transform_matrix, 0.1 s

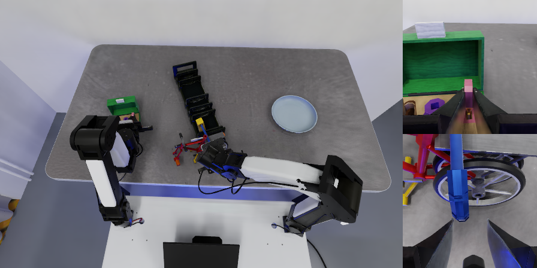R 220 -32 63, 52 10 -85, 36 -93 11, 32. L 401 331 51, 96 17 -21, 17 -98 -2, 8. Camera -87 15 852, 46 2 -89, 3 -100 -1
right matrix: 0.777 0.356 0.520 0.220 0.361 -0.928 0.096 -0.032 0.516 0.113 -0.849 0.063; gripper: 0.032
left matrix: 0.214 0.174 0.961 0.401 0.019 -0.985 0.174 0.331 0.977 -0.019 -0.214 0.051; gripper: 0.008

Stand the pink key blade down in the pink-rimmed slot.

right matrix: 0.752 0.357 0.554 0.225 0.330 -0.932 0.151 -0.017 0.570 0.069 -0.819 0.078; gripper: 0.034
left matrix: 0.242 0.173 0.955 0.400 0.019 -0.985 0.173 0.331 0.970 -0.024 -0.242 0.043; gripper: 0.000
